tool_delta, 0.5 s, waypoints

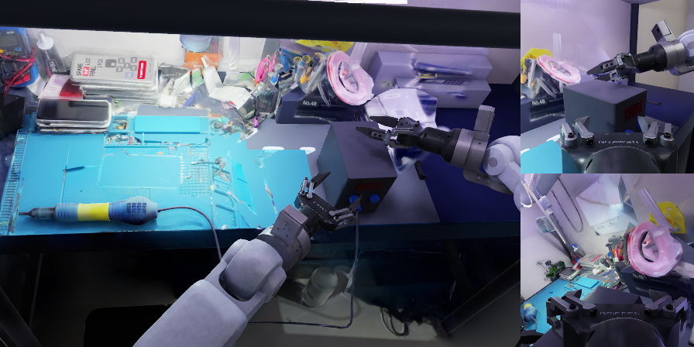R 324 719 698, -85 25 46, 52 42 74, 102. L 276 752 552, 63 17 75, 77 0 -64, 76. Camera 864, 12 80 60, 99 -14 0

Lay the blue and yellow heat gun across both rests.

R530428481483485475501 L485417371500466524501
